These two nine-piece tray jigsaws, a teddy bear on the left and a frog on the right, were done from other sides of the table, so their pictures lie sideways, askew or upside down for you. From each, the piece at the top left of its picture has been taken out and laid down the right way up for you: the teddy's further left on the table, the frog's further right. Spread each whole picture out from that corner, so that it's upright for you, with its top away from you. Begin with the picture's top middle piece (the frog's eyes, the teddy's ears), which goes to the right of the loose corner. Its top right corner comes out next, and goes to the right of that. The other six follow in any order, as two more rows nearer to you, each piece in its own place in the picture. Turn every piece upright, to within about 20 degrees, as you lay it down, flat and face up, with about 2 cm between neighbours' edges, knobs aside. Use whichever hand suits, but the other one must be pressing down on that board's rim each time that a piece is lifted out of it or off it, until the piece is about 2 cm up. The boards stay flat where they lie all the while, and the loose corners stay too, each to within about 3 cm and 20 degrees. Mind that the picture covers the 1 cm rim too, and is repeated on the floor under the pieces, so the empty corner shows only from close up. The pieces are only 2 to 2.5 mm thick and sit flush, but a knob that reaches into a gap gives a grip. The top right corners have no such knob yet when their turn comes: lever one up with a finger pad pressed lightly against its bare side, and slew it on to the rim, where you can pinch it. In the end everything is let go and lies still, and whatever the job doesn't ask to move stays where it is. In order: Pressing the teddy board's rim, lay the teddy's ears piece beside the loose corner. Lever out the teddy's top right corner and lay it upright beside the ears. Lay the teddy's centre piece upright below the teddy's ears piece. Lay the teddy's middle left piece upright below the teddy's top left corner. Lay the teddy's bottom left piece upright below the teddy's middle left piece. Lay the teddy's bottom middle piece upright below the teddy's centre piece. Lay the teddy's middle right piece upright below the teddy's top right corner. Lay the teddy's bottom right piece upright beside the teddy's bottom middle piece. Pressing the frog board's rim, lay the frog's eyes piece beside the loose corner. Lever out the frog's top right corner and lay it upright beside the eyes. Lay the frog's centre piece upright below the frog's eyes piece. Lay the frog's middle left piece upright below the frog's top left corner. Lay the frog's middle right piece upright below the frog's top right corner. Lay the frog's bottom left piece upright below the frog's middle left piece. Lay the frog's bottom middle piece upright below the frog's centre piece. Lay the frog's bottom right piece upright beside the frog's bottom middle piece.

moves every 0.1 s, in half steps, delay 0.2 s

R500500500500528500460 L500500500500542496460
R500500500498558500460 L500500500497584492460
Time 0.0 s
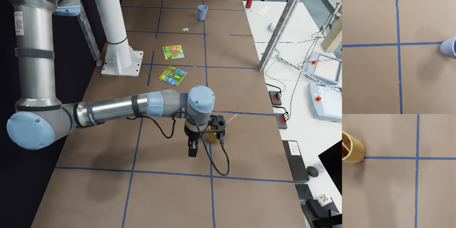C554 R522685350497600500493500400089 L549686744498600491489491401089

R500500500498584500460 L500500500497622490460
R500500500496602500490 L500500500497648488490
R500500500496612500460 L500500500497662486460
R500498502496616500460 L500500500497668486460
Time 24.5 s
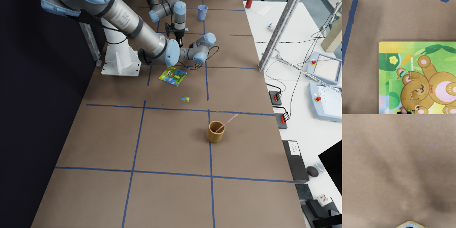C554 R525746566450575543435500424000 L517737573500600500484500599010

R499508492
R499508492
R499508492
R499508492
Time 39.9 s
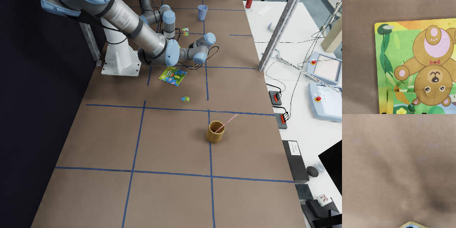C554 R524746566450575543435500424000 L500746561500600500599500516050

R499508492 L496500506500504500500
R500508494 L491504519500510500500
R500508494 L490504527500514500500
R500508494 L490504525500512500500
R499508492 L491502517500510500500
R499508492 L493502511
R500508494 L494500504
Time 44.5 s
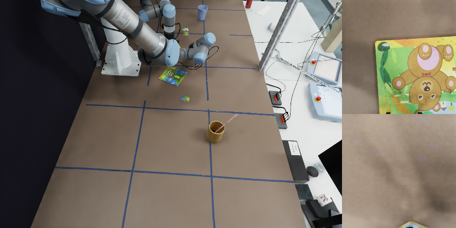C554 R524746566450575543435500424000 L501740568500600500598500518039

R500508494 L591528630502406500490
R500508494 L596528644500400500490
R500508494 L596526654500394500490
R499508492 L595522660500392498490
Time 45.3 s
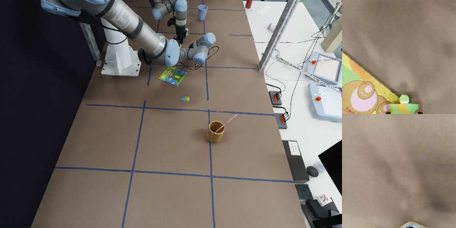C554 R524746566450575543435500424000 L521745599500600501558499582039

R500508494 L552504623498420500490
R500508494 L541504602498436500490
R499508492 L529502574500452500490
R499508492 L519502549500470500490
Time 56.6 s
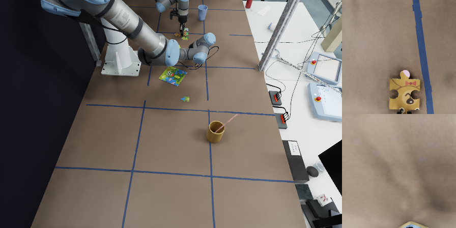C554 R524746566450575543435500424000 L525746633500600501518499598010

R499508492 L501500518500490500490
R499508492 L501502508
R500508494
R500508494
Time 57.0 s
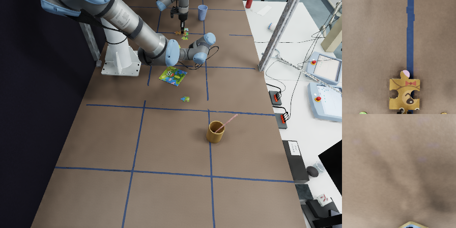C554 R524746566450575543435500424000 L526746639500600500507500600010

R499508492
R499508492
R499508492
R499508492 L500504502
R499508492 L500506502
R499508492 L500508500
R500508494 L500508500
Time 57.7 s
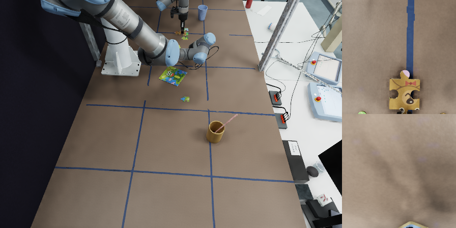C554 R524746566450575543435500424000 L526746639500600500506500600010

R500508494 L500506498500500500514
R499508492 L500504496500500500509
R499508492 L500500496500500500509
R499508492 L500496496500500500509
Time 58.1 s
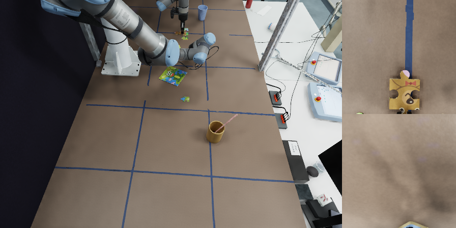C554 R524746566450575543435500424000 L526747640500600500506500600010

R499508492 L498478498500500500505
R499508492 L498460498
R500508494 L495450486
R500508494 L495444478
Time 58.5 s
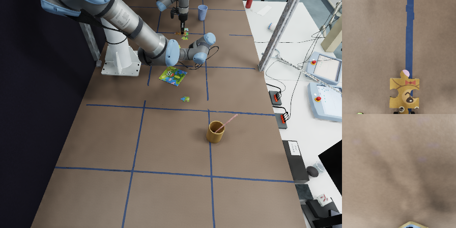C554 R524746566450575543435500424000 L526747640500600500506500600019

R500508494 L495456480500544500500
R499508492 L495470484500588500500
R499508492 L497482488500630500500
R499508492 L499488492500656500500
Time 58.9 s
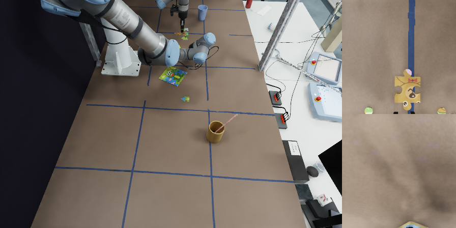C554 R524746566450575543435500424000 L525741638500600500511500599019

R499508492 L500492496498670500500
R499508492 L500494496498678500500
R499508492 L500496498498682500500
R499508492 L500496498500684500500
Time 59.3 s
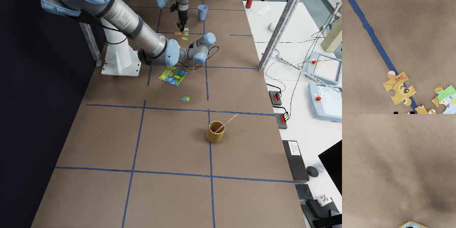C554 R524746566450575543435500424000 L525740637500600501564500577019

R499508492 L500498498500688500500
R499508492 L500498498500692500500
R499508492 L500498498500652500500
R499508492 L500498498500610500500
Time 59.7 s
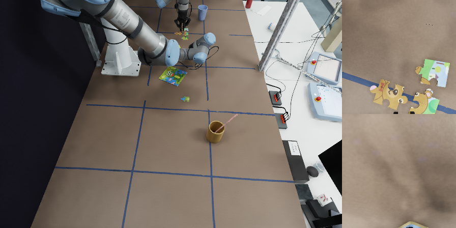C554 R524746566450575543435500424000 L525740637500600500599500517019

R500508494 L500498498500572500500
R500508494 L500498498500540500500
R499508492 L500498498500520500500
R499508492 L500496498500508500500
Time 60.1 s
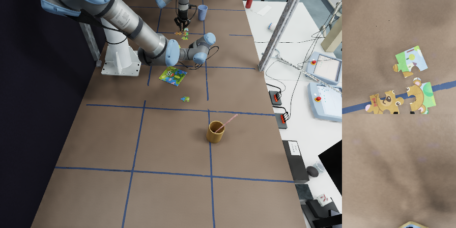C554 R524746566450575543435500424000 L525740637500600501594500466019

R499508492 L500496498
R499508492 L500496498
R499508492
R500508494
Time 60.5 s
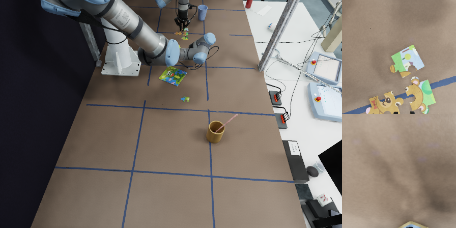C554 R524746566450575543435500424000 L525739637500600501592500461019

R500508494
R499508492
R499508492
R499508492 L499504492500504500500
R499508492 L496510466500516500500
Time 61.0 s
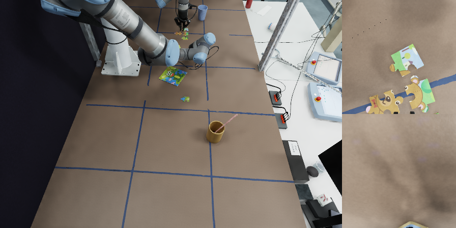C554 R524746566450575543435500424000 L525739637500600501592500461019

R499508492 L491518428500534500500
R500508494 L481528387502556500500
R500508494 L470534346502574500500
R499508492 L457536310502590500500
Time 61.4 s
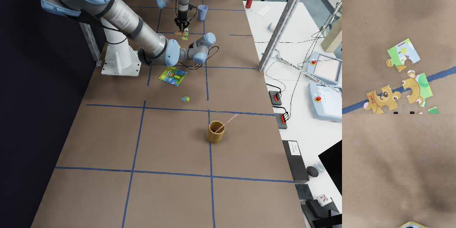C554 R524746566450575543435500424000 L525740633500600500590500456019

R499508492 L444534287502600500500
R499508492 L431528276500606502500
R499508492 L421522277500604502500
R499508492 L418514293500596502500
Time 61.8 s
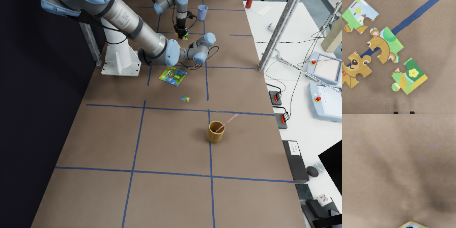C554 R524746566450575543435500424000 L521743612501600501569500428019

R499508492 L424510323500582500500
R500508494 L439506366500562500500
R500508494 L458504413500542500500
R500508494 L475504450500524500500
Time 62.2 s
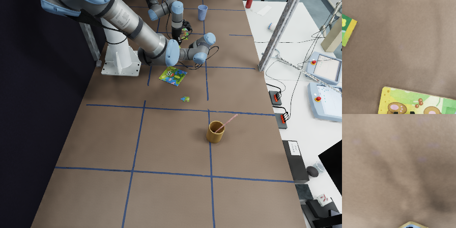C554 R524746566450575543435500424000 L512745587500600500536500407019

R499508492 L486504475500514500500
R499508492 L491504489500508500500
R499508492 L496504496
R499508492 L496504498
